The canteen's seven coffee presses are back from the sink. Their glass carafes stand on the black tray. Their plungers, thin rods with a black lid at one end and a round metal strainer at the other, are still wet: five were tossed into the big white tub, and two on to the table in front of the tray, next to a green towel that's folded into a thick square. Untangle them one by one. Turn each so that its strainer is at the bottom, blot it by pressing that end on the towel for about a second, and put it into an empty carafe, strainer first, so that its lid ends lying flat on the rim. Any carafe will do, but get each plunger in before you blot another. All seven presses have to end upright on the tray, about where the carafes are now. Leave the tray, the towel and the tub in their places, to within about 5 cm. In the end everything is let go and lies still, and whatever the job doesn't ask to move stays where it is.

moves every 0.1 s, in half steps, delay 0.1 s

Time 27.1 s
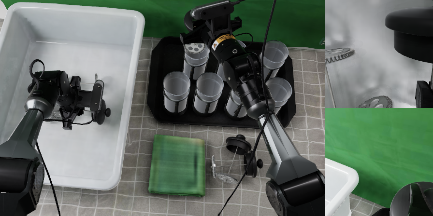C565 R523682398469534589595501532026 L443741360510599514487515402004

L500426498508498499497
L500434498508498497497
L500446498506498498497
L500454498
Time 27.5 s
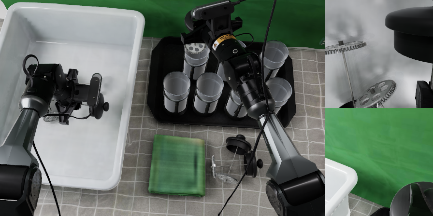C565 R523682398470534589595501532026 L443732360510598516487518402004

L500460498
L500462498506496500497
L500464498506496500497
L498464498506496500497
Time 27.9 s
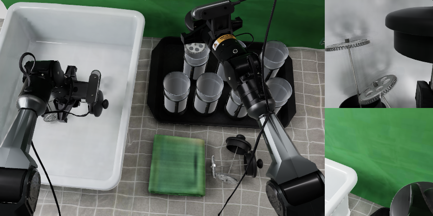C565 R523682398470534589595501532026 L443728360510598517487519403004

L500464498
L500468498
L500474498
L500480498
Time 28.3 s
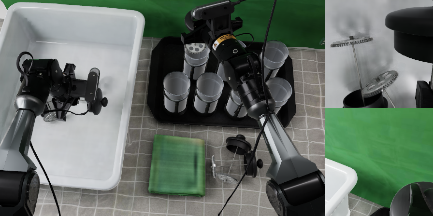C565 R523682398470534589595501532026 L443725360510598518487520403004

L500482498
L500482498
L500482498
L500486500
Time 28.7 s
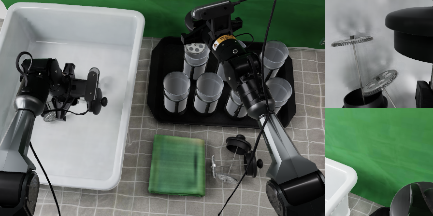C565 R523683398470534589595501532026 L443724360510598519488520403004

L500492500
hold
hold
hold
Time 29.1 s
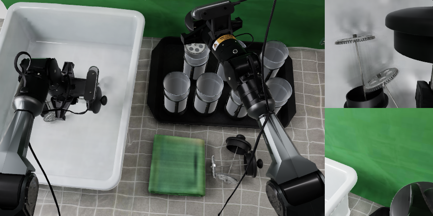C565 R523683398470534589595501532026 L443723360510597520488521403004

hold
R504502500
R508508501500500498490
R510508501
R506502500
R502494500
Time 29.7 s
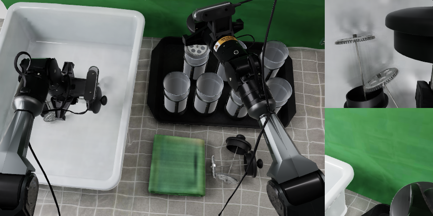C565 R525685398471535589595500532026 L443723360510597520488521403004

R498490498
R498490498
R498496498
R498502498
R498506498
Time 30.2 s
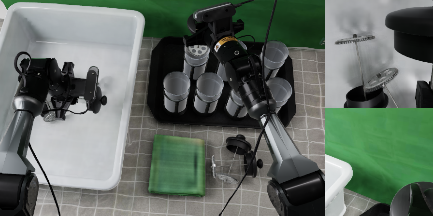C565 R525685398470535589595500532026 L443723360510597520488521403004

R498510500
R498512500
R498510500
R498510500
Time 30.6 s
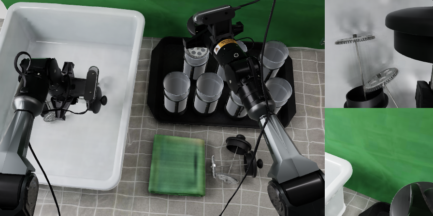C565 R525688398470535589595500532026 L443723360510597520488521403004

R500510500
R498510500
R500512500
R500512500
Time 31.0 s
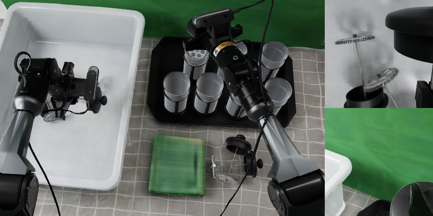C565 R525690398470535589595500532026 L443723360510597520488521403004

R498510498
R498510498
R500510500
R500508500
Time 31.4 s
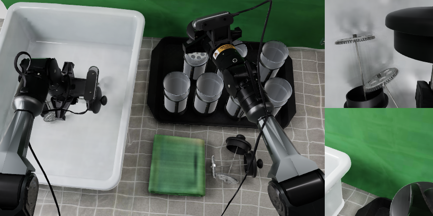C565 R525693398470535589595500532026 L443723360510597520488521403004

R498510500
R498512500
R500512500500502500490
R496512498
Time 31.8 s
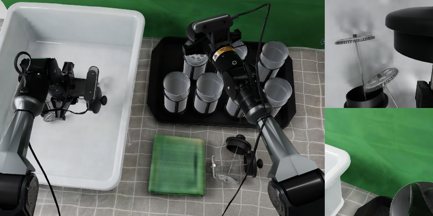C565 R525695398470535589595500532026 L443723360510597520488521403004

R492514497498500500490
R486516495
R486512495
R488514497
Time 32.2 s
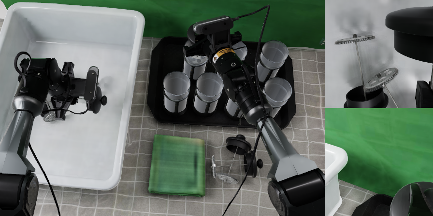C565 R526697398471535589595500530026 L443723360510597520488521403004

R490518497
R490518499
R490522499
R490522499
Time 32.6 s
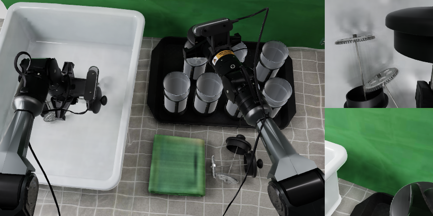C565 R526698398471535589595500530026 L443723360510597520488521403004

R490524499
R490526499
R490530499
R490528499
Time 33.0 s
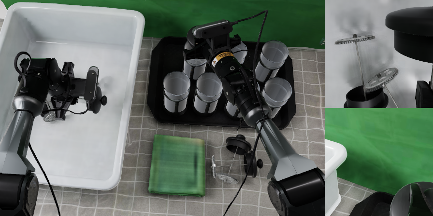C565 R526699398471534589595500530026 L443723360510597520488521403004

R490532501
R490532501
R490532501
R490532499
